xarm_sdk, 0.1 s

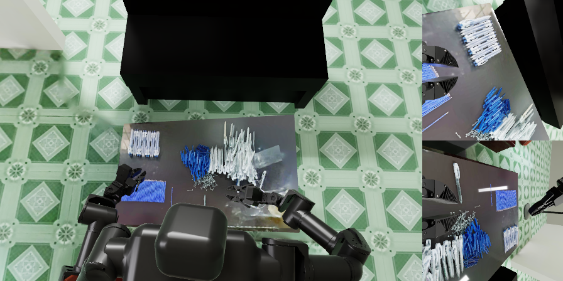R 258 -117 142, 12 82 -55, 99 -11 6, 18. L 317 290 149, 60 -30 -74, -45 -89 0, 16. Camera 80 -37 1467, 30 1 -95, 8 -100 1
right.set_servo_cartesian([258.2, -116.8, 142.3, 173.8, -56.2, 89.0])
right.set_gripper_position(166)
left.set_servo_cartesian([316.7, 289.9, 149.1, 180.0, -42.1, -26.6])
left.set_gripper_position(142)

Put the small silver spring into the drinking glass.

right.set_servo_cartesian([260.3, -82.7, 129.4, 174.4, -50.2, 90.2])
right.set_gripper_position(161)
left.set_servo_cartesian([316.7, 289.9, 148.9, 179.9, -42.1, -26.6])
left.set_gripper_position(144)
